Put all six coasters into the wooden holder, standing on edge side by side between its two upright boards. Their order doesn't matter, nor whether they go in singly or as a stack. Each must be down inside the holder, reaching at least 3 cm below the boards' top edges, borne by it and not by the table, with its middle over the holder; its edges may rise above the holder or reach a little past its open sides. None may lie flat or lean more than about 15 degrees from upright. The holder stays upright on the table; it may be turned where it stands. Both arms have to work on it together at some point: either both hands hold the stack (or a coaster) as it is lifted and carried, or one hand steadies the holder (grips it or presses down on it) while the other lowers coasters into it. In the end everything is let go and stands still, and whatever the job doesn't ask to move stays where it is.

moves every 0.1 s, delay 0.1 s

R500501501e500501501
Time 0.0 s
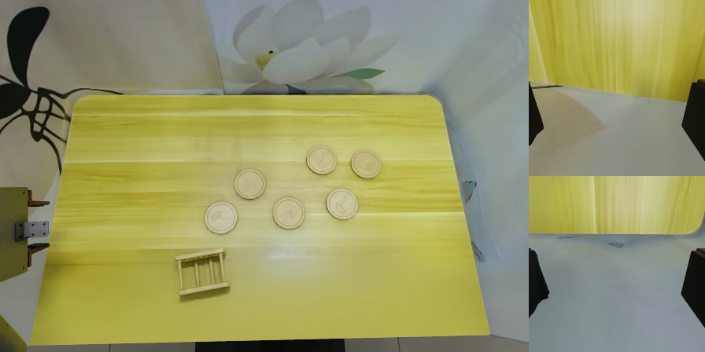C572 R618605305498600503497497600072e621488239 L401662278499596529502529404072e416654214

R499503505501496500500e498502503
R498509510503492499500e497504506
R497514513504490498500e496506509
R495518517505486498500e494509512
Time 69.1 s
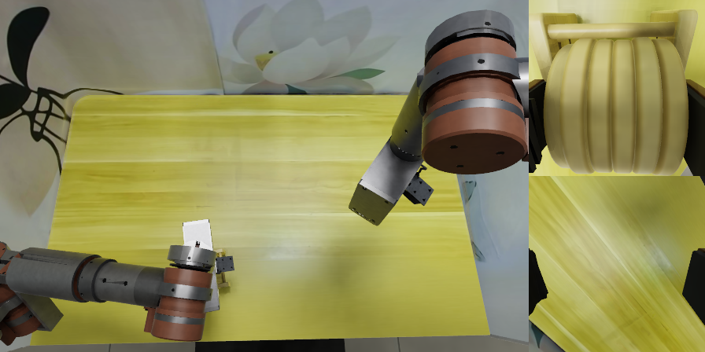C572 R550624284512599489440499420073e608521267 L478677257492600498517500401057e410625255

L500500500
hold
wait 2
L500501500500500500515
L500501499500500500515
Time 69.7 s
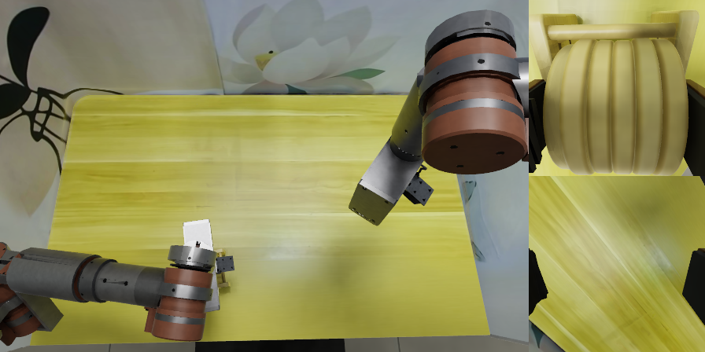C572 R550624284512599489440499420073e608521267 L478677257492600498517500401067e410625255

L500500499500500500505
hold
hold
hold
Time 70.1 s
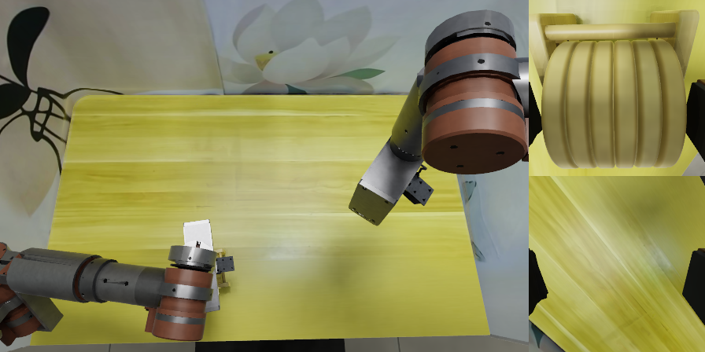C572 R550624284512599489440499420073e608521267 L478677257492600498517500401072e410625255

L500495500
L500490500
L500479500
L501468500
L501465501
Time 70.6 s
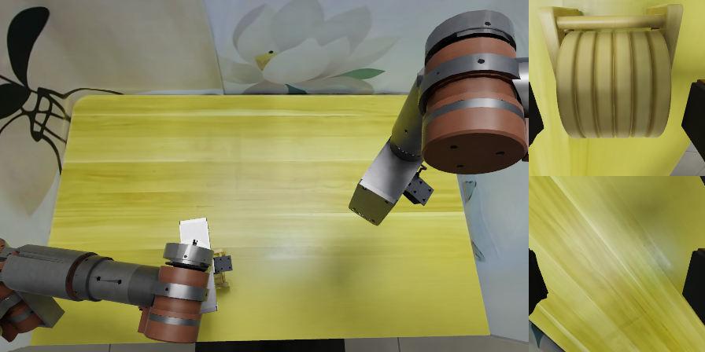C572 R550624284512599489440499420073e608521267 L477669257491600498517499402072e411622257

L501465501
L501481501
L502496501
hold
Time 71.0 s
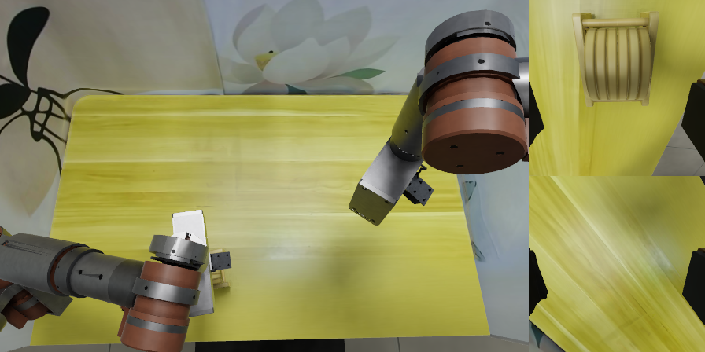C572 R550624284512599489440499420073e608521267 L478660257492600498517500401072e414619259

hold
hold
hold
hold
